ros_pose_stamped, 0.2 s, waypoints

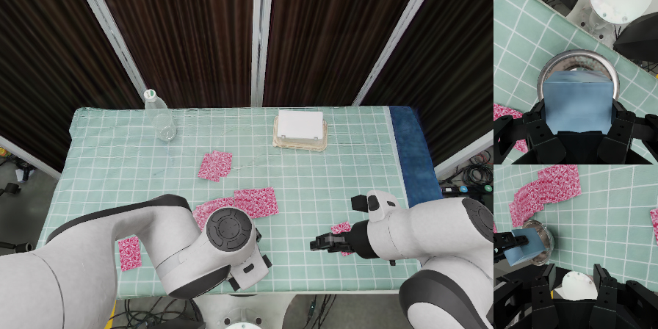R 334 -157 175, -6 50 -86, 9 -86 -51, 47. L 303 52 107, 1 1 -100, -64 77 0, 67. Camera 214 13 892, 39 5 -92, 12 -99 0
right_pose: {position: {x: 0.3341, y: -0.1571, z: 0.1745}, orientation: {x: -0.964, y: -0.050, z: 0.015, w: 0.261}}
right_gripper: {position: 0.0468}
left_pose: {position: {x: 0.3028, y: 0.0520, z: 0.1069}, orientation: {x: -0.340, y: 0.940, z: 0.002, w: 0.005}}
left_gripper: {position: 0.0672}

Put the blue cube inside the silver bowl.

right_pose: {position: {x: 0.3342, y: -0.1571, z: 0.1745}, orientation: {x: -0.964, y: -0.049, z: 0.015, w: 0.261}}
right_gripper: {position: 0.0470}
left_pose: {position: {x: 0.3046, y: 0.0524, z: 0.0990}, orientation: {x: -0.339, y: 0.941, z: 0.001, w: 0.003}}
left_gripper: {position: 0.0420}
